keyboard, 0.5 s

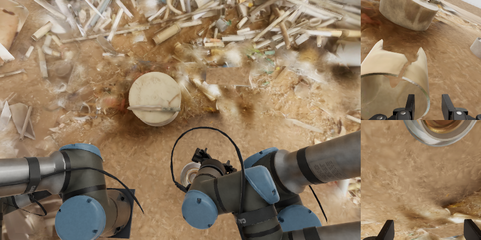R 113 694 115, 26 83 49, -87 -2 50, 83. L -447 839 66, 80 40 45, 58 -34 -74, 36. Camera 906, -2 94 34, 100 2 0

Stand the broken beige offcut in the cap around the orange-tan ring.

R> d53 r43 w51 k10 j6 L> d2 f1 w1 q1 x36
